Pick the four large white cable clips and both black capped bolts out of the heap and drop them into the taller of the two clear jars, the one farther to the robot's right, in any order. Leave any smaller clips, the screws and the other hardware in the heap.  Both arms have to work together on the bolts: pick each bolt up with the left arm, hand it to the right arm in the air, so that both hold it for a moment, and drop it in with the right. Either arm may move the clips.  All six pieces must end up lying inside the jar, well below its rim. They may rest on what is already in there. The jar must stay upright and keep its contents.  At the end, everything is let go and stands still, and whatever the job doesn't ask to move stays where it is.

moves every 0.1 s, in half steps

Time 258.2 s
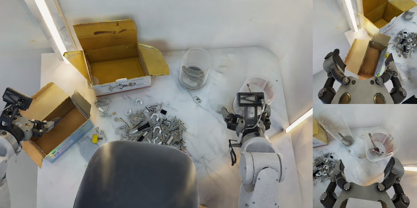C572 R563778336501558582600500499122e557773212 L417773334534557575590503457121e404761214

R491500487500498500460
R485500474498496500460
R467504458489486498460
R453508450483478497460
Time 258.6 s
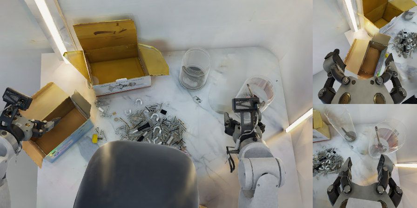C572 R559779329496562579600500505072e557773210 L417773334534557575590503457121e404761214

R431512459476466494460
R414518468472458491468
R409514491471462489483
R405518506471466487494e544492591
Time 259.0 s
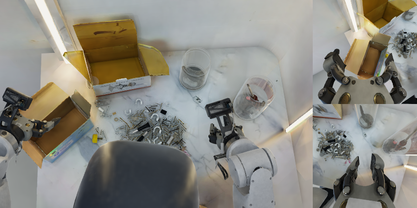C572 R544783323483576563596498528034e561773215 L417773334534557575590503457121e404761214

R401518515473474487500e614458614
R409522514472480483500
R423526511471488477500
R425524515473496479500e568380672
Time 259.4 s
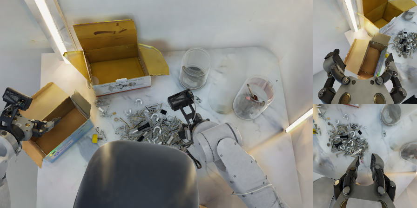C572 R520788324481590540591502540033e582758245 L417773334534557575590503457121e404761214

R430530516473506479500
R431538520474514481500
R427552512473518485500
R434560509471522489500e420464581
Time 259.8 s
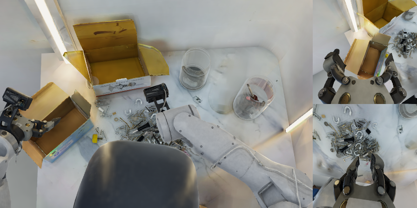C572 R508796326493597524595499531033e578744268 L417773334534557575590503457121e404761214

R450560504478518492500
R465554507487514494500
R478544500494508499500
R485534495e487494509
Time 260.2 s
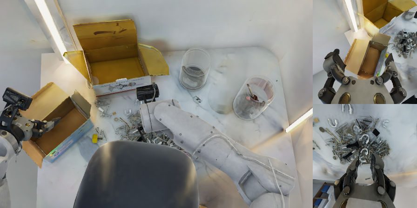C572 R500807327498599513598499521033e567744274 L417773334534557575590503457121e404761214

R493518495e498486511
R505504503
R503498504
hold
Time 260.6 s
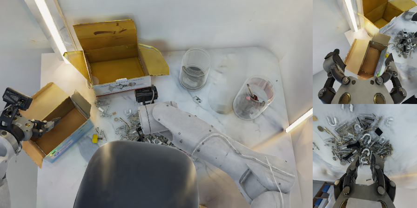C572 R499809326498599512598500521033e567743275 L417773334534557575590503457121e404761214

hold
R502512502
R502524502
R504532497
R501530496e496498503
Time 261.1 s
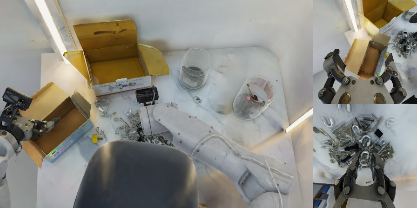C572 R499813326498599513598499521033e567744274 L417773334534557575590503457121e404761214

R499524496e497492507
R505516503
R503508504
R500504500
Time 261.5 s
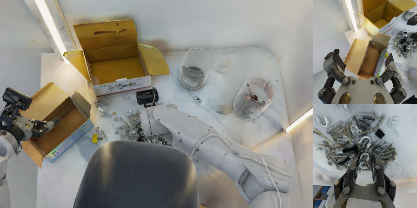C572 R500816326498599513598499520033e567743275 L417773334534557575590503457121e404761214

R500502498498500498467
R500502498498500498467
R500502500498500500477
R500502500500500500477
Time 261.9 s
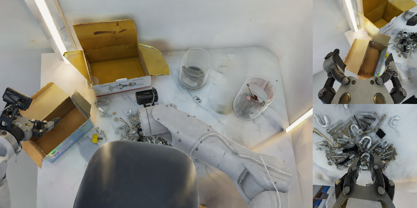C572 R499816326498599512598499521025e566743275 L417773334534557575590503457121e404761214

R500500500500500500477
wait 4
R500488500
R502474500
R507446503
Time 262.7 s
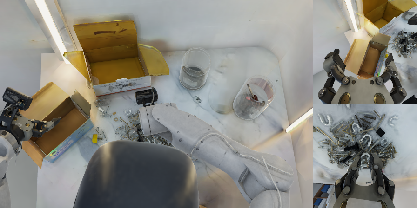C572 R499813325498599511598499521025e568741276 L417773334534557575590503457121e404761214

R511428506
R531404514
R551390521498502500490e551416523
R581392531494508499490e558406517
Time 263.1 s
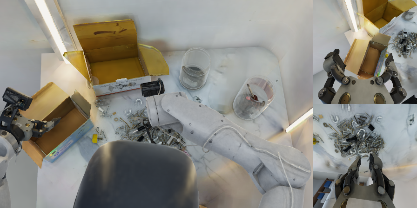C572 R506795326497600508598501520025e575730279 L417773334534557575590503457121e404761214

R604400541493510495490
R612406539489512496490
R611408537487514496490e547386499
R620414542489514494490
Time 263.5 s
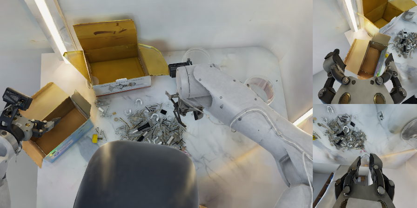C572 R526778332499600497599501514025e584711280 L417773334534557575590503457121e404761214

R625420547491512494490
R631434544489514496490
R635446543489514496490
R639466542489514494490
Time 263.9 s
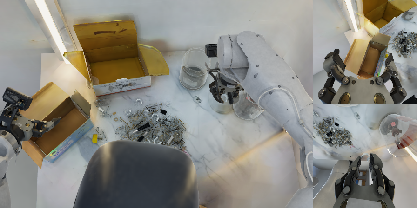C572 R547768338499599488600502508025e587695278 L417773334534557575590503457121e404761214

R636480540489514494490
R617494534493510493490
R600500529497506494490
R565504520
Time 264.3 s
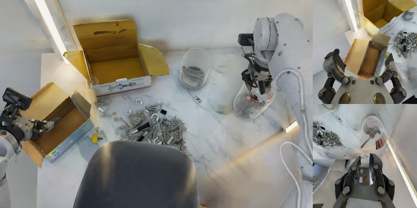C572 R571766345500598482600500503025e582689280 L417773334534557575590503457121e404761214

R550504515
R522504506
R508502500
hold
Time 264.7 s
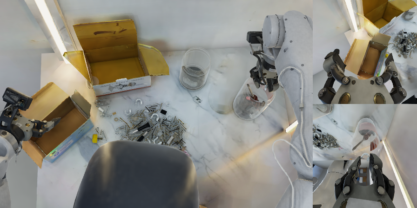C572 R576767347501598482600499502025e580689281 L417773334534557575590503457121e404761214

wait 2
R500500500500500500514
R500500500500500500509
R500500500500500500507
hold
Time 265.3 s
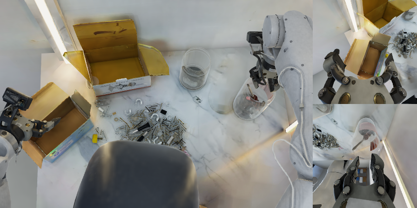C572 R576767347501598482600499502033e580689281 L417773334534557575590503457121e404761214

hold
hold
R479498498
R458496494
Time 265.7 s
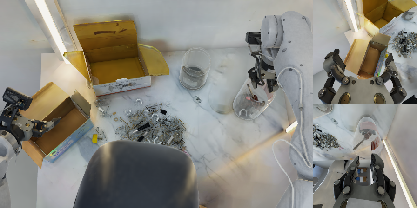C572 R574767346501598482600499501033e580688281 L417773334534557575590503457121e404761214

R425494494504500499500
R405492492510502500500
R379500487516502501500e496456489
R368506483520504500500e494462491
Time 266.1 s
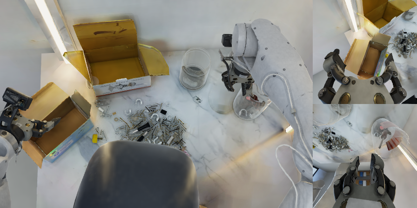C572 R556767345500599489600500498033e580683280 L417773334534557575590503457121e404761214

R370522481522506496500
R364534482522506498500
R367552479520504500500
R373568476520504500500
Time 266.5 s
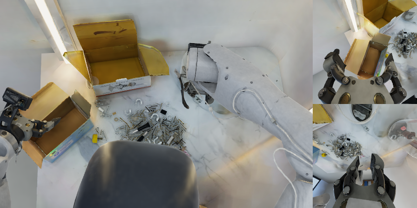C572 R528775342503600508599497489033e576685282 L417773334534557575590503457121e404761214

R379580475520504500500
R379586475518504500500
R385594476518506500500
R402596480520504496500e406532531
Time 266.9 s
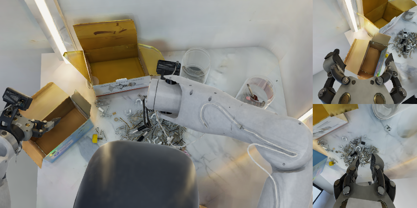C572 R505792339504597523599500483033e566695288 L417773334534557575590503457121e404761214

R434594484511502496500
R455588488506500497500
R478566494
R488550492e468514504
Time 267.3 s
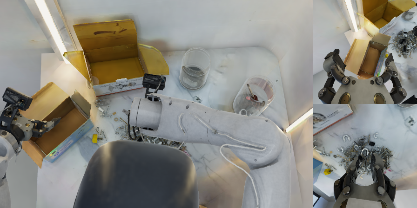C572 R497808337505596526598500482033e556704291 L417773334534557575590503457121e404761214

R498524500e476494503
R505504505
R501496506
R501498504
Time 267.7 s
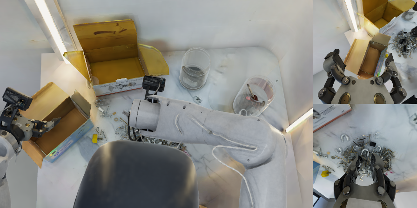C572 R497810337505596526598499482033e553704291 L417773334534557575590503457121e404761214

R501498504
R501498504
R501498504
R501498504
R501498504
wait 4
R500510500
R500522498
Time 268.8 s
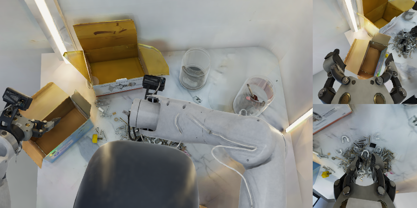C572 R497810338505596527598499482033e553704291 L417773334534557575590503457121e404761214

R499530496
R499530494e472496501
R499524496e468484502
R505512503
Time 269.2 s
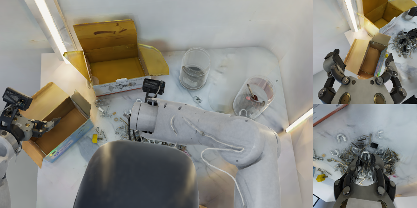C572 R497816337505596527598500482033e549704291 L417773334534557575590503457121e404761214

R503506504
hold
R500502498500500500468e486488501
R500502498500500500468e486488501
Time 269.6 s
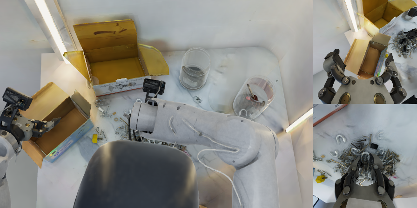C572 R497816337505596527598500482024e547703291 L417773334534557575590503457121e404761214

R502500502500498498477
R500500498500500500477
R500500500500500500477
hold
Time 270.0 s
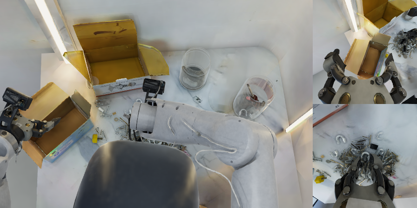C572 R497816337506596527598499483024e546702291 L417773334534557575590503457121e404761214

hold
hold
hold
R500486498
R499474496
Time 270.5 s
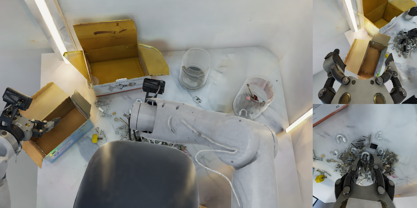C572 R497815337506596527599499483024e547700291 L417773334534557575590503457121e404761214

R501448496
R507428495e511432494
R529404502500496500490e522402486
R554390508500490498490
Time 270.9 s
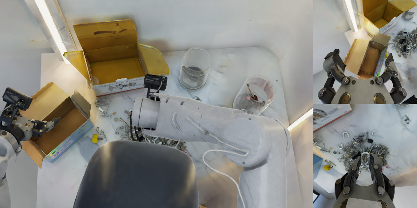C572 R499803335505597525599499484024e549689290 L417773334534557575590503457121e404761214

R585392516495474497490
R602402519489460496490
R619408524488458492490
R619410526488456492490
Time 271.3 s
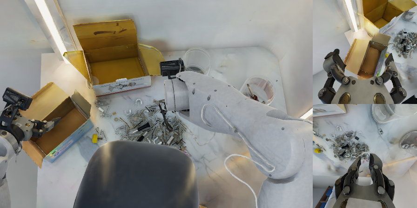C572 R516784337501598518599497512024e558670282 L417773334534557575590503457121e404761214

R621418525487456494490
R625424526489458494490e563478467
R631440525489458494490e569500476
R629454524487458496490
